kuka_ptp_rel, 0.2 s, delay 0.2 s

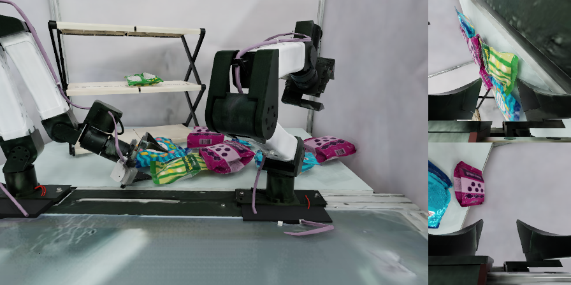R joints -30 27 35 -30 -4 -83, 205 -450 239, 84 -39 -37, 26 -30 92, 84. L joints -71 80 8 41 6 93, 129 12 45, 21 -84 -51, -13 49 -86, 84. Camera -605 -178 324, 96 4 -28, 4 -100 0

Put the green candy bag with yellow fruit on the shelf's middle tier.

L: PTP_REL {A1 -0.09, A2 6.05, A3 0.00, A4 8.51, A5 0.03, A6 -0.62}
L: GRIP(83.8)
